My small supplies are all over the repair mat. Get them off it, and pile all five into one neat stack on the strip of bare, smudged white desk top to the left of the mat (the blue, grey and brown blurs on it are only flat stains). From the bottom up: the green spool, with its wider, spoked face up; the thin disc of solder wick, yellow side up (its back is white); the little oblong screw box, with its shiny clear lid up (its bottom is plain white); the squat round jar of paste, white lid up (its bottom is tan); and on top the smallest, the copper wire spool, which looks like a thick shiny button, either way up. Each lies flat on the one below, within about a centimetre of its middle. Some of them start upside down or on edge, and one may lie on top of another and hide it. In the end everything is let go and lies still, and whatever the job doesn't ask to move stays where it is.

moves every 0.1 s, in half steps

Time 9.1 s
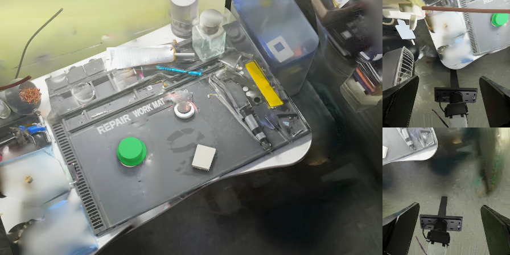C567 R572631313493589545599501513087 L426631294494589545599499513087

R472512503502498501500 L513516497505508495500
R446526506504496501500 L527532493512514493500
R424536506506496502500 L539540488519522491500
R443516503510500501500 L535512495525520492500
R448506509516504502500 L536504506531524492500
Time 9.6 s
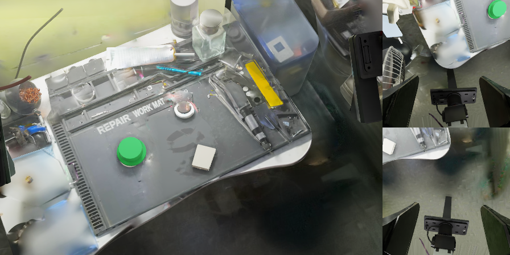C567 R561639313490590543598502519087 L430640291501588547600495508087

R443508511518504501500 L539512511531526492500
R427520509516502502500 L545528502530530489500
R448512509514504502500 L534512505525524490500
R451510513516506502500 L535508508529526491500
R444510514518506503500 L537512510532526490500
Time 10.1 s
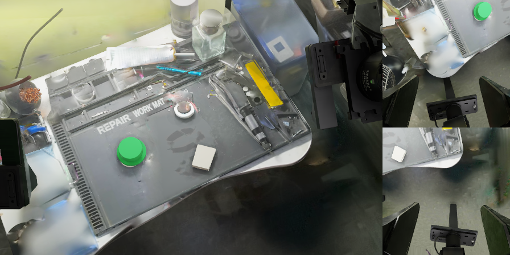C567 R549644314488588546598501522087 L436647289512583555599488496087

R426520511516502502500 L546526500530530488500
R445510510514504504500 L536510504527524491500
R448510515515506504494 L537506508529526491495
R443516518515506504494 L541512509532528490494
R426528513514502504500 L548524501532530488500
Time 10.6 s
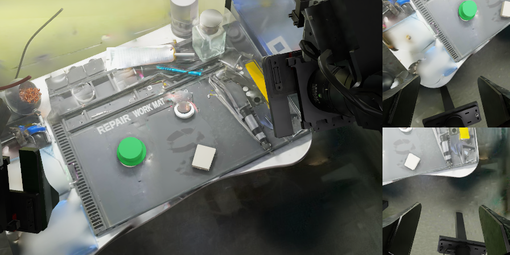C567 R535649315486585550597501525082 L443656287524575561597483483082

R444518514512504503500 L539508502527526491500
R445522520512506503500 L538504506529526491500
R440530523510506501500 L540508507532528490500
R424540519510502501500 L548524499532530488500
R442530515508502500500 L539510502530526489500
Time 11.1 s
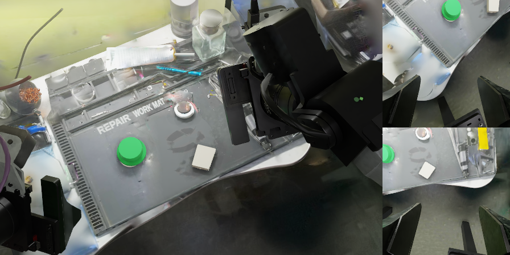C567 R522655316483583553596501529082 L449664285536567565593479470082

R443528518510504501500 L538504504532526490500
R438526520512504503500 L540506507534528491500
R422536518512502503500 L548520499532530488500
R442532515508502500500 L539508500527526491500
R441532517510504501500 L527488507524520494500
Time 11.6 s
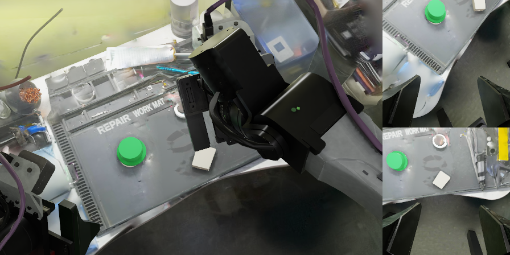C567 R510661317481581556595501531082 L454671283546559566588477459082

R437530518512504503500 L516474511521514498500
R422536518512502503500 L512478508518512496500
R440528515510502503500 L514482504513512497500
R439526517510502503495 L512484501511510497500
R433520519514502504495 L512486501511508499500
